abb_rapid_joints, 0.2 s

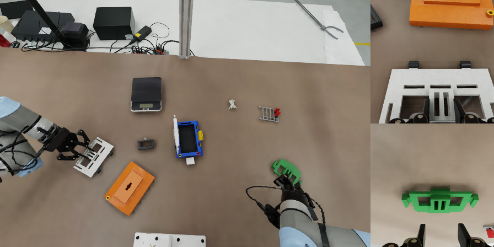R joints 8 -95 122 -105 56 -43, 314 -463 76, 57 -49 -66, 66 76 0, 44. L joints -49 -104 -71 -163 -149 39, 396 370 32, -25 -55 -80, -90 43 -1, 32. Camera 255 -28 725, 40 -1 -92, 4 -100 3
T_ROB_R: MoveAbsJ [7.8,-94.8,122.0,-105.2,56.2,-43.4], vmax, fine, tool0;
T_ROB_R: g_MoveTo 43.9;
T_ROB_L: MoveAbsJ [-48.7,-104.2,-71.0,-163.2,-148.7,38.7], vmax, fine, tool0;
T_ROB_L: g_MoveTo 32.4;

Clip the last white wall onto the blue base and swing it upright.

T_ROB_R: g_MoveTo 43.7;
T_ROB_L: MoveAbsJ [-49.4,-103.3,-73.9,-160.8,-149.4,39.2], vmax, fine, tool0;
T_ROB_L: g_MoveTo 0.0;
